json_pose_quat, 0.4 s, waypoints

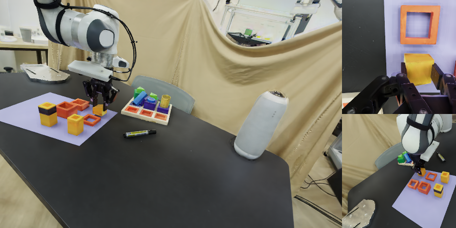R 556 209 41, -2 0 -100, -42 91 1, 39. Camera 174 -325 372, 79 44 -43, 56 -79 23
{"arm": {"position": [0.556, 0.209, 0.041], "rotation": [0.007, 0.214, -0.977, -0.003], "gripper": 0.039}}

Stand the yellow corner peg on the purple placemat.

{"arm": {"position": [0.567, 0.216, 0.036], "rotation": [-0.001, 0.217, -0.976, 0.001], "gripper": 0.000}}
